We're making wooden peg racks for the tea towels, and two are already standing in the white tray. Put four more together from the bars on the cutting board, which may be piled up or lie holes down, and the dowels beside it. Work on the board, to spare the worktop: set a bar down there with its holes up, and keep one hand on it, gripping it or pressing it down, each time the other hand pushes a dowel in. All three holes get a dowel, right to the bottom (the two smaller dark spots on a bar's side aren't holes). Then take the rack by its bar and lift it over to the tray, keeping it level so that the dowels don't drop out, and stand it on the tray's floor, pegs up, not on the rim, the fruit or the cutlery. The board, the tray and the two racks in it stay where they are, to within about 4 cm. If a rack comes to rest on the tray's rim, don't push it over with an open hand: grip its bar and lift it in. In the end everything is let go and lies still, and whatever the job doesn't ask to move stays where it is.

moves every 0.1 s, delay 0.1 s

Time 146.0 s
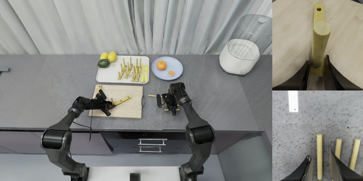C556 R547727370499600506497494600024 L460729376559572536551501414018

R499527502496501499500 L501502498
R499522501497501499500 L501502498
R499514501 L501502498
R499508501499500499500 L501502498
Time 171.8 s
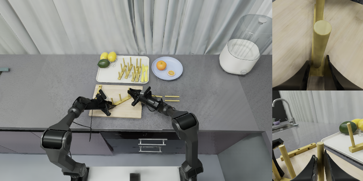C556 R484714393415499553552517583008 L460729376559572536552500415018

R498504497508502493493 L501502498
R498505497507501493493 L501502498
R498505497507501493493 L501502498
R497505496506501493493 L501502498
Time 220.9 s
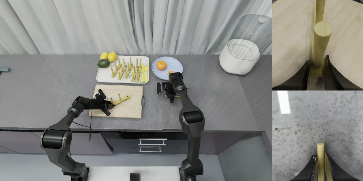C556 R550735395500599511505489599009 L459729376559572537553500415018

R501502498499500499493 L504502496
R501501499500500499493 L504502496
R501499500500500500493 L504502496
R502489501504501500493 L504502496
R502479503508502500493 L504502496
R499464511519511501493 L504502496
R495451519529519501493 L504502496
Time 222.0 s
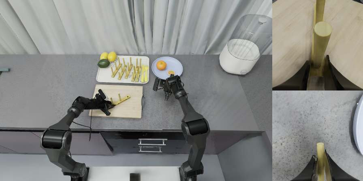C556 R542717398503586551534451580008 L459729376559572537553500415018

R446448507539510533493 L504502496
R444448506537506538493 L504502496
R443450503531500543493 L504502496
R440452500527495546493 L504502496
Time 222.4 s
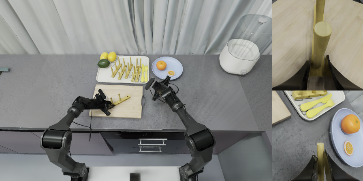C556 R528708398490565576559443557008 L459729376559572537553500415018

R440455498520490548493 L504502496
R440457495515487550493 L504502496
R441460493509482550493 L504502496
R440463490503477550493 L504502496
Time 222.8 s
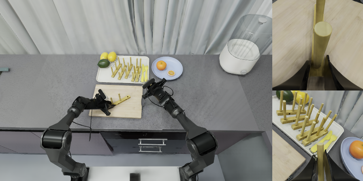C556 R513700399463538585580467550008 L459729376559572537553500415018

R442470488496472547493 L504502496
R446476487491470545493 L504502496
R454479491489471540493 L504502496
R460479494490472536493 L504502496
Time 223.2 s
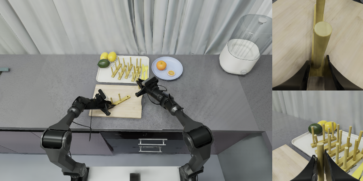C556 R495696398429516569571513569008 L459729376559572537553500415018

R471486497494480526493 L504502496
R480493498498487518493 L504502496
R485498495500492512493 L504502496
R486499493501495510493 L504502496
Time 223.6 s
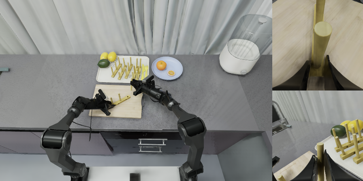C556 R489701399419510557558529576008 L459729376559572537553500415018

R487494491502496510493 L504502496
R488492490501496509493 L504502496
R491486491502496509493 L504502496
R493481492502496509493 L504502496
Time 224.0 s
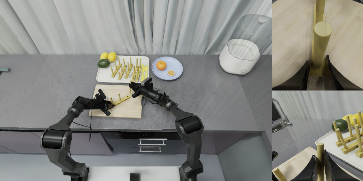C556 R487706399418511557557530576008 L459729376559572537553500415018

R494478493503497509493 L504502496
R494478493503497510493 L504502496
R494478493503497510493 L504502496
R494478493503497509493 L504502496
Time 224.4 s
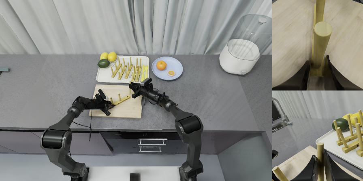C556 R487706399418510557557531576008 L459729376559572537553500415018

R495481494503497508493 L504502496
R496486495502497505493 L504502496
R498489496502498503493 L504502496
R499493498 L504502496
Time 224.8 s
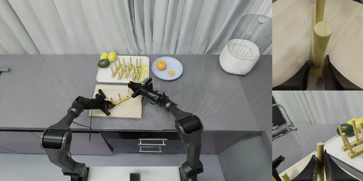C556 R485703397417505555553533578008 L459729376559572537553500415018

R500495499 L504502496
R500496500 L504502496
R500497500 L504502496
R500498500 L504502496
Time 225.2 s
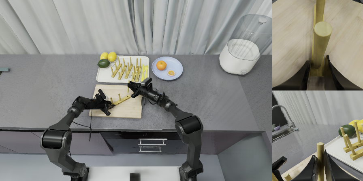C556 R485702397416504554552533579008 L459729376559572537553500415018

R500499501 L504502496
R500499501 L504502496
L504502496
L504502496
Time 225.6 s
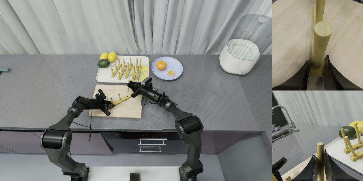C556 R485701397416503554552532579008 L459729376559572537553500415018

L504502496
L504502496
R501508497501501502493 L504502496
R502514495502502503493 L504502496
R501522493502501502493 L504502496
R499528494 L504502496
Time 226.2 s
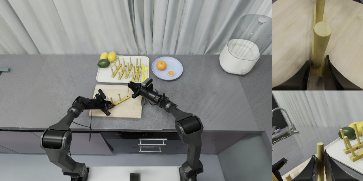C556 R486702396417500556553533579008 L459729376559572537553500415018

R498528496 L504502496
R498527497 L504502496
R499522498 L504502496
R499518498 L504502496
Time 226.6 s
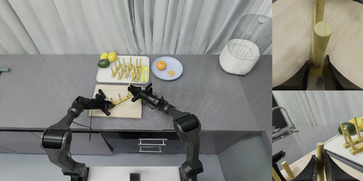C556 R485709395417500556552533579008 L459729376559572537553500415018

R499516498 L504502496
R499515498 L504502496
R499513498 L504502496
R499510498 L504502496
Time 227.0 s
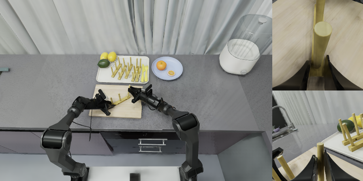C556 R485712395417500556553533578008 L459729376559572537553500415018

R499508497 L504502496
R499508497 L504502496
R499508497 L504502496
R500507498 L504502496
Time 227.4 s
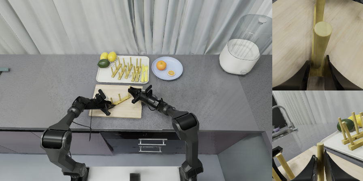C556 R485713395417499556553533579008 L459729376559572537553500415018

R500506499 L504502496
R500506499 L504502496
R500506500 L504502496
R500506500 L504502496
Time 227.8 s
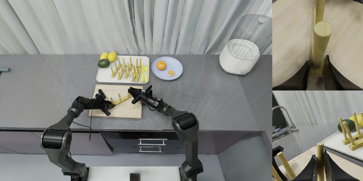C556 R485713394417498555552532579008 L459729376559572537553500415018

R501505500 L504502496
R501505501 L504502496
R502505502 L504502496
R502504504 L504502496
R503504505 L504502496
R504504507 L504502496
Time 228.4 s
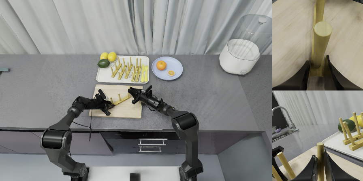C556 R485713395417498555551533579008 L459729376559572537553500415018

R505504507 L504502496
R505504508 L504502496
R504504506 L504502496
R503504505502501497493 L504502496
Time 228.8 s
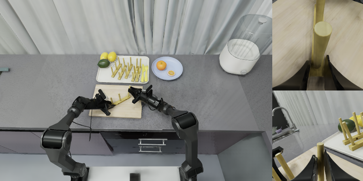C556 R485713395416497555551533579008 L459729376559572537553500415018

R502504503503501496493 L504502496
R501503502505501495493 L504502496
R500503502506501494493 L504502496
R500503501506501494493 L504502496
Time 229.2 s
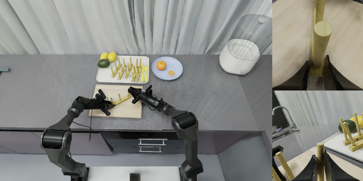C556 R485713395416497554551530581008 L459729376559572537553500415018

R500503500507502494493 L504502496
R500502499507502493493 L504502496
R499503498508501493493 L504502496
R498503498508501493493 L504502496
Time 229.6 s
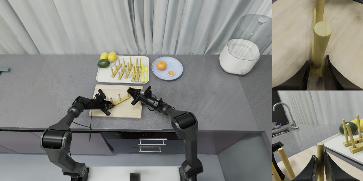C556 R484713394415497553551522583008 L459729376559572537553500415018

R498504497508502493493 L504502496
R498504497508502492493 L504502496
R498504497508502493493 L504502496
R498505497507501493493 L504502496
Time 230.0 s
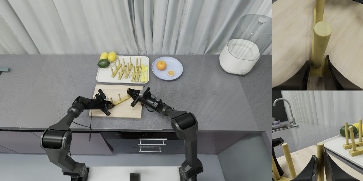C556 R483713393415497553552512584008 L459729376559572537553500415018

R498505497507501493493 L504502496
R498505497506501494493 L504502496
R499503498504501495493 L504502496
R500502499501501497493 L504502496
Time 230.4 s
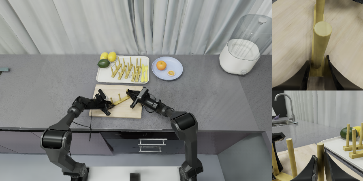C556 R482714391415497553553502585008 L459729376559572537553500415018

R500502500 L504502496
R500503501 L504502496
R500502501 L504502496
R500502500 L504502496
R500503500 L504502496
R501502501 L504502496
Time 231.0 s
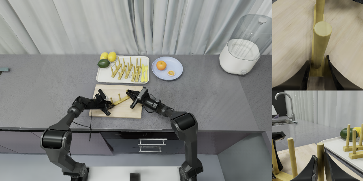C556 R482714391415498553553500585008 L459729376559572537553500415018

R501502500 L504502496
R501502500 L504502496
R501502500 L504502496
R501502500 L504502497
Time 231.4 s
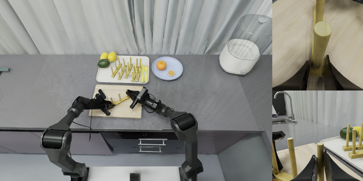C556 R482714391415498553553500585008 L459729376559572537552500415018

R501502501 L504502497
L504502496
L504502496
L504502497
L504502497
L504502496
R500501500500500500527 L504502496
R500500500500500500527 L504502496
R500498499500500500519 L504502496
R499487498503498503500 L504502496
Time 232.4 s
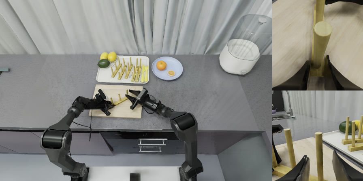C556 R483718391416503554554501584033 L459729376559572537552501415018

R502481494504497504500 L504502497
R506478490504497504500 L504502496
R517475486502498502500 L503502496
R525472484500499501500 L503502496
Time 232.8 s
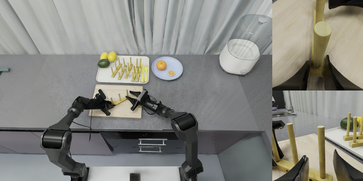C556 R484719389415506553553502585034 L459729376559572537552501415018

R537470481496504497500 L504501496
R546472478492509492500 L504501495
R551464473494513491500 L504498495
R553458470497515493500 L504496495
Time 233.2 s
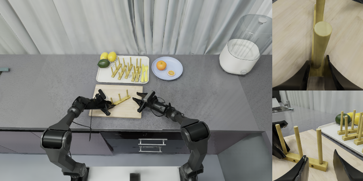C556 R499711380421518559560503580034 L459729376559572537552501415018

R540461475502512497500 L504494495
R527469482504508500500 L504491495
R513483493503504501500 L503489496
R506492500 L503486498
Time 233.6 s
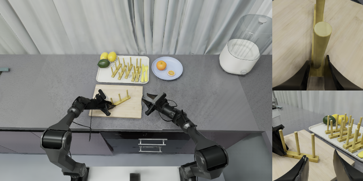C556 R509700372428519567568498574034 L460729375560572535552498415018

R502497504 L502484500
R502498504 L502482501
R501497504 L502480502503501501490
R501497504 L502479504504500500490
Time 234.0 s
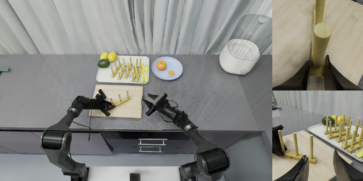C556 R509699372429519567568497573034 L460728374559574532551497414018

R501497504 L502480506505500500490
R501497504 L502480507506500499490
R500497503 L502480507506500499490
R499498502 L502481507506500499490
